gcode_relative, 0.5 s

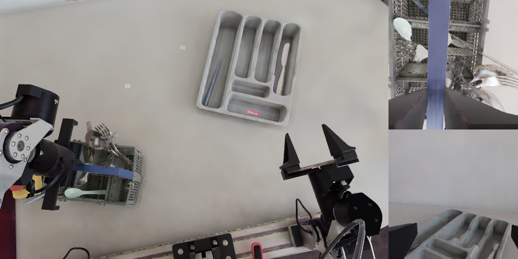R 238 -283 206, 100 4 -3, 4 -100 4, 87. L 256 229 222, 0 0 -100, 96 -29 -1, 16. Camera 147 -1 762, 26 -5 -96, -19 -98 0

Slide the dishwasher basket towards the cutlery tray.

T2 G91 G1 X11.9 Y-26.2 Z0.1 A0.3 B0.3 C-9.6 S0.0
